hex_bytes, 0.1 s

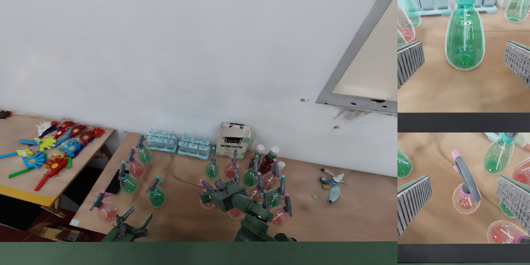R 55 700 332, -27 79 55, 89 0 45, 76. L -255 823 279, 34 38 86, 93 0 -37, 85. Base. Camera 926, 0 73 69, 100 0 0

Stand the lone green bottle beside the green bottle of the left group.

8008008008008008001E580D800820800800800000800800800
